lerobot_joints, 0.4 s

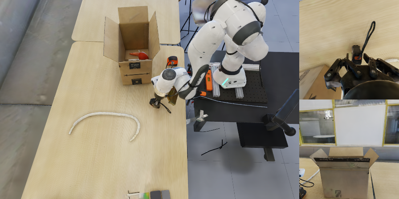R joints 45 26 -15 -141 5 173 40, 453 217 46, 15 -4 -99, 24 97 0, 58. Camera 459 793 1175, 3 -46 -88, -100 -7 0
{"j1.pos": 44.7, "j2.pos": 26.2, "j3.pos": -15.4, "j4.pos": -140.9, "j5.pos": 4.5, "j6.pos": 173.2, "j7.pos": 40.4, "grip.pos": 69}

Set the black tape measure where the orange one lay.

{"j1.pos": 45.4, "j2.pos": 25.5, "j3.pos": -15.8, "j4.pos": -141.7, "j5.pos": 4.4, "j6.pos": 173.1, "j7.pos": 40.6, "grip.pos": 73}
